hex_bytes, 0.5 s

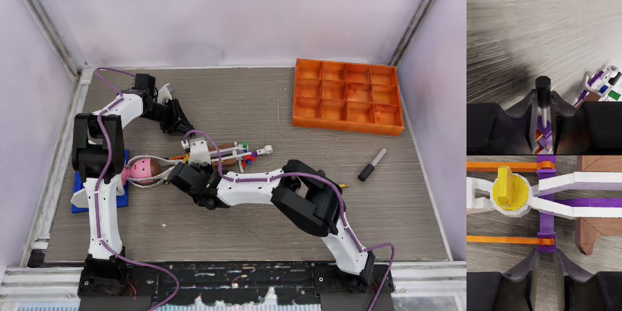R -110 939 452, -16 65 75, 98 -1 22, 18. L -154 937 624, 68 70 21, 69 -71 13, 13. Camera 962, -1 87 49, 100 2 0

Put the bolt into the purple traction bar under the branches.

800800800800800800FFF79980B7F67EA843821FFF
